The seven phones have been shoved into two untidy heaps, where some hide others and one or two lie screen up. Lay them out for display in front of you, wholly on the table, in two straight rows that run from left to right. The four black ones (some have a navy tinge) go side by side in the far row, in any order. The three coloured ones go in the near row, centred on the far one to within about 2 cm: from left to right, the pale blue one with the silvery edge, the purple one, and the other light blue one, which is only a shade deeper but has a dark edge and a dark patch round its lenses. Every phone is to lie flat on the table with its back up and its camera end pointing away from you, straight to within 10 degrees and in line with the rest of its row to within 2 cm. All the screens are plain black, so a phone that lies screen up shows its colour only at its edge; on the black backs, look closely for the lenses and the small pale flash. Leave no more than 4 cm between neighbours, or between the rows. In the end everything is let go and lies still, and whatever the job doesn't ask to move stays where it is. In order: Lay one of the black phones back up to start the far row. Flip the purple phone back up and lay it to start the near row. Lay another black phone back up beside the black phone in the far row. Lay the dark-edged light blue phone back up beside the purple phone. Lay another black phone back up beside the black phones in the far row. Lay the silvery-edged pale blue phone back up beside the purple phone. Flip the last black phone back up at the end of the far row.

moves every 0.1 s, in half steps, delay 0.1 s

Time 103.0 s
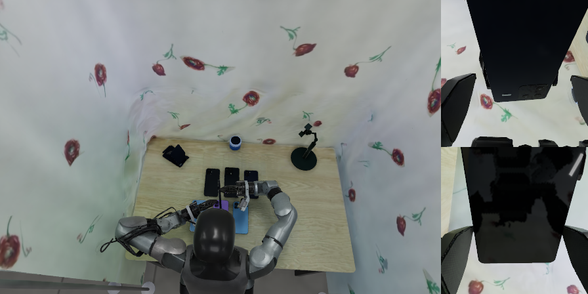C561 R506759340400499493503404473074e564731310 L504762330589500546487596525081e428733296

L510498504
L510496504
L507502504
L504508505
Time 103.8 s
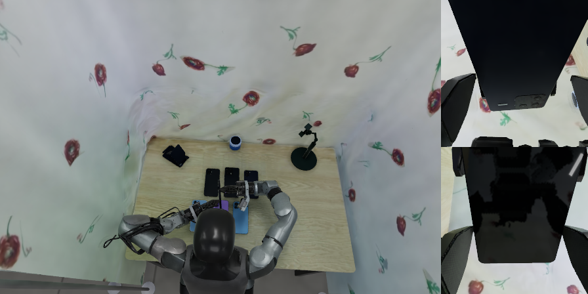C561 R506759340400499493503404473074e564731310 L506763330590497544491596526081e430737299

L506496506502502482500
L500496507502500489500
L498496508
L497498505
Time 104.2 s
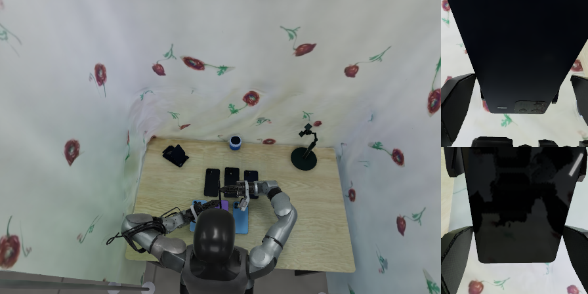C561 R506759340400499493503404473074e564731310 L507763330590490543498597526081e431739300

L498498503
L498498503
L498498503
hold
hold
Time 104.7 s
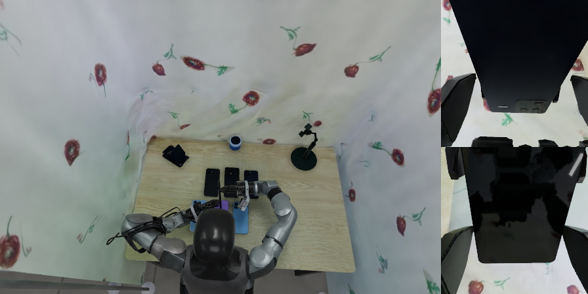C561 R506759340400499493503404473074e564731310 L507763330590490543498596526081e431739300

hold
hold
L500500500500500500460
L500500500500500500460
L502504501499500502460
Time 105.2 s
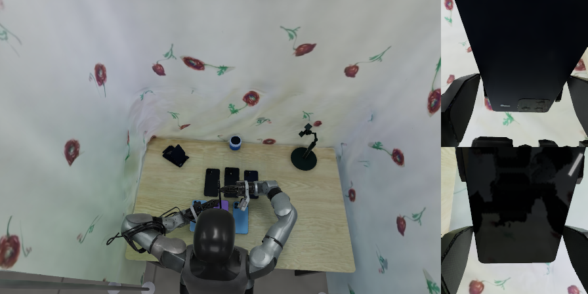C561 R506760340400500493502404473074e564731310 L507762330590489543499596527073e431739300

L500502500499500502460
L500502500499500502460
L500502500
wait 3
R498498499500500500514
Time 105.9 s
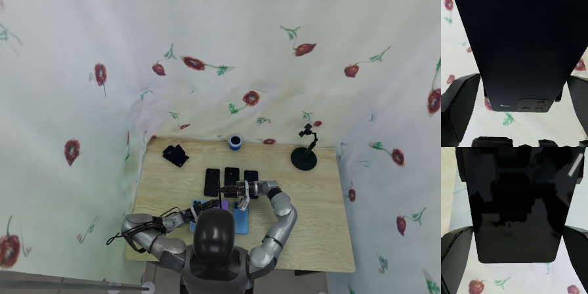C561 R506759340400500493502404473074e564731310 L507762330590489543499596527073e431739300

R498500499500500500510
R500500500500500500508
hold
hold
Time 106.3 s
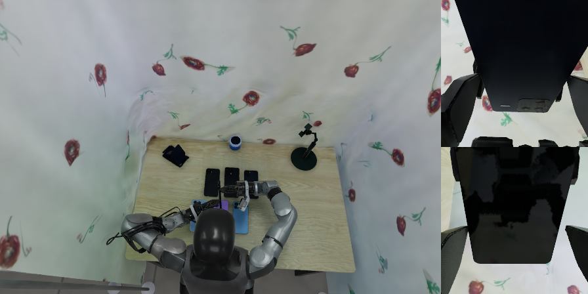C561 R506759340400499493503404473082e564731310 L507763330590491543498597526073e430738299

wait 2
R521500504 L479498499
R542500505 L456500499
R567506501501506491500 L443518516498500508490
R579516497499510483500 L447528533496502514490
R561518493498506485500 L464524532497502512490
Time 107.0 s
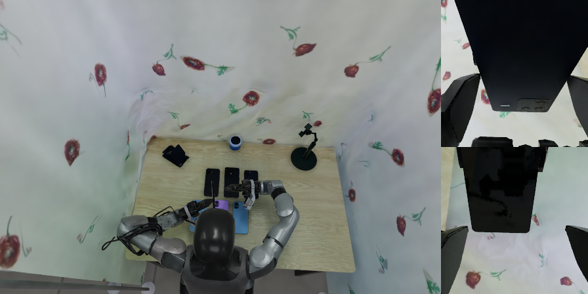C561 R516757341400499497501404471082e567729308 L499765333590495544493597525073e429735297

R555522487498510477500 L464530539495500520490
R565522486498516468500 L464536546493498526490
R552522488498514473500 L469530542495498523490
R545526483496512469500 L472532542492498528490
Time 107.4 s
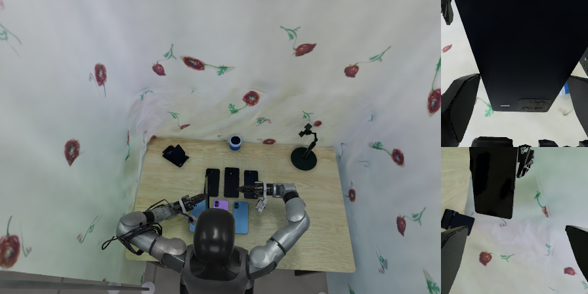C561 R526758340401511506488405471082e573724302 L492772340589509544479595522073e429733297

R558528482494514464500 L473536544491498534490
R571526480492516455500 L469538551491498541490
R567532478489514453500 L468540548491498541490
R566532477489512453500e520482460 L472536546493498542490
